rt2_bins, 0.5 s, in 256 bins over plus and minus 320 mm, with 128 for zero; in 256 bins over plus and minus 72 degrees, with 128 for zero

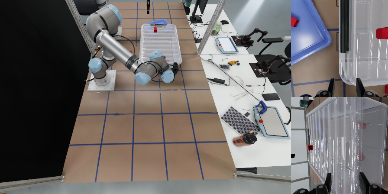R 550 -389 257, 3 87 -49, -2 -49 -87, 46. L 454 297 294, -1 -18 -98, -3 -98 18, 37. Camera 411 -1118 995, 0 49 -87, 100 -1 0

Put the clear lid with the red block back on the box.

0 128 128 128 128 128 128 121 128 128 128 128 128 128 149
